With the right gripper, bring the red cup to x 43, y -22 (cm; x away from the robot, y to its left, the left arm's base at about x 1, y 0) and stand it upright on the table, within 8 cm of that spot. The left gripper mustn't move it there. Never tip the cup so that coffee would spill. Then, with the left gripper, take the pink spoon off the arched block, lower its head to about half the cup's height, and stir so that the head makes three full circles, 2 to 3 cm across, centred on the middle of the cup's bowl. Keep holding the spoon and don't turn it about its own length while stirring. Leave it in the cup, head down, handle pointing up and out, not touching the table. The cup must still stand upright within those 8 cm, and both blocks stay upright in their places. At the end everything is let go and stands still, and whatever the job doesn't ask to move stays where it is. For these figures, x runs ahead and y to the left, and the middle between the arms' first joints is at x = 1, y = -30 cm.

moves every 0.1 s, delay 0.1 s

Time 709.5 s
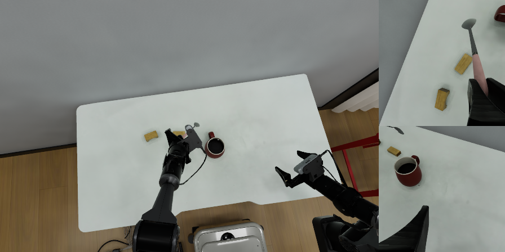C574 R589731285456565562583503555099 L495741307510584554554541426012

L532473491490515516490
L532475490490514518490
L531479490490513519490
L530484490491512519490
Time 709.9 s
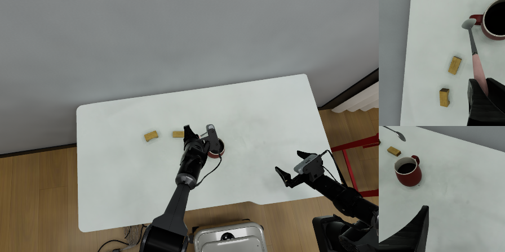C574 R589731285456565562583503555099 L507732304504590543532539414012

L518493494493507514490
L516500494494506513490
L515503496494506513490
L516503496495506513490
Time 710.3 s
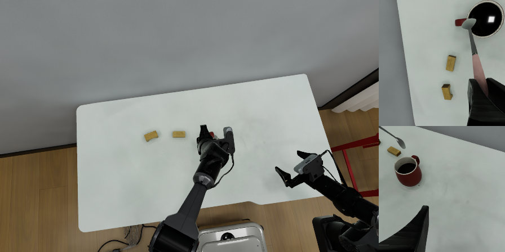C574 R589731285456565562583503555099 L516729301494593536517536408012

L510503498496504510490
L507504499497503509490
L506505500497503508490
L507506500498503508490
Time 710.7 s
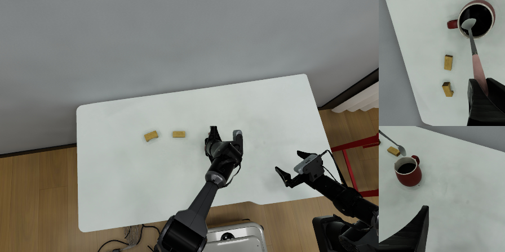C574 R589731285456565562583503555099 L521730299488594532508534406012

L506506500498503508490
L505505500498503507490
L505504501498502507490
L505504501498502507490
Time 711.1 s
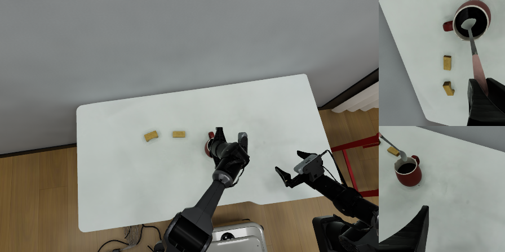C574 R589731285456565562583503555099 L524731298483594531502532405012

L503504501499502506490
L500503502499501504490
L498502503
L498502503
